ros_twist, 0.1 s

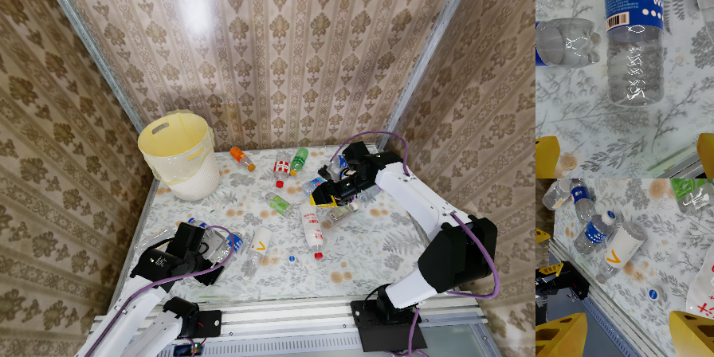R 285 -121 222, -2 73 -69, 29 -65 -70, 53. L 160 243 126, 36 -12 -93, -60 -79 -13, 86. Camera -78 39 823, 62 -1 -78, -5 -100 -3

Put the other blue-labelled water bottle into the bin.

right_twist: {linear: {x: 0.000, y: 0.000, z: 0.000}, angular: {x: 0.00, y: 0.00, z: 0.00}}
right_gripper: {position: 0.054}
left_twist: {linear: {x: 0.019, y: -0.049, z: -0.134}, angular: {x: 0.08, y: 0.08, z: -0.06}}
left_gripper: {position: 0.086}
